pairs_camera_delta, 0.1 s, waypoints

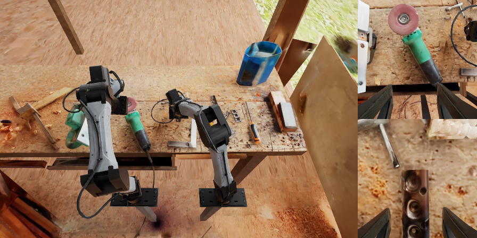R -3 -26 1094, -2 12 99, 100 -2 3, 58. L -241 -42 769, -1 12 99, 100 2 1, 51. Camera 918, 1 -56 -83

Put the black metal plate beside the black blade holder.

R: position x=+0 y=+7 z=+10 rotation rx=-0.1 ry=+0.4 rz=+0.5 grip=-1 | L: position x=+0 y=-1 z=-1 rotation rx=+0.2 ry=-0.3 rz=+0.1 grip=+1
